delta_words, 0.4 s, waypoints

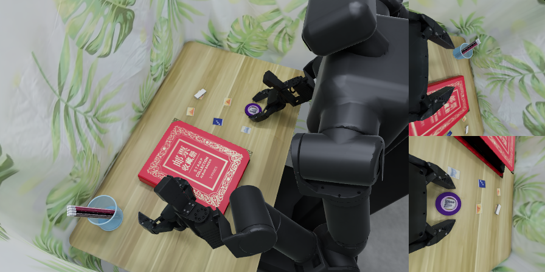R 197 979 709, -63 76 16, 24 0 97, 92. L -144 776 262, -66 58 48, 59 1 80, 108. Camera 982, 0 86 51, 100 0 0

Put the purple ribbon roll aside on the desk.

R right 4 up 7 near 3 tipright 1 close 40
